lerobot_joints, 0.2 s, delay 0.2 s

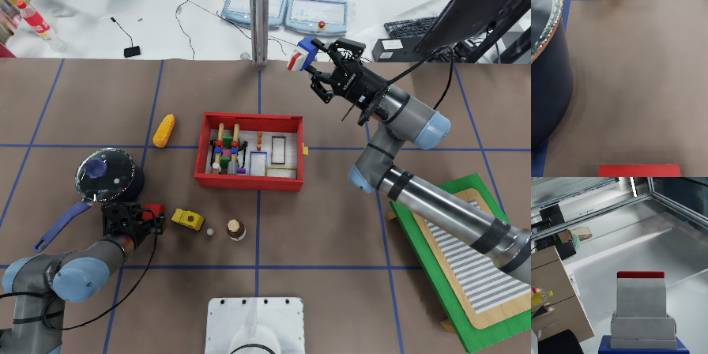R joints 45 -54 68 29 87 -40, 631 -124 378, 54 83 15, 24 -32 92, 50. L joints -10 -89 -110 -122 -61 -81, 352 321 25, 58 -1 -82, -2 -100 0, 63. Camera 188 -20 788, 36 -1 -93, 0 -100 1
{"right_j1.pos": 45.0, "right_j2.pos": -54.4, "right_j3.pos": 68.2, "right_j4.pos": 29.1, "right_j5.pos": 87.4, "right_j6.pos": -39.5, "right_grip.pos": 57, "left_j1.pos": -9.6, "left_j2.pos": -88.8, "left_j3.pos": -109.9, "left_j4.pos": -121.7, "left_j5.pos": -61.2, "left_j6.pos": -81.2, "left_grip.pos": 72}

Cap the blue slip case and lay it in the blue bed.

{"right_j1.pos": 45.0, "right_j2.pos": -54.4, "right_j3.pos": 68.2, "right_j4.pos": 29.1, "right_j5.pos": 87.4, "right_j6.pos": -39.5, "right_grip.pos": 12, "left_j1.pos": -10.1, "left_j2.pos": -89.4, "left_j3.pos": -109.0, "left_j4.pos": -122.3, "left_j5.pos": -61.5, "left_j6.pos": -80.8, "left_grip.pos": 72}
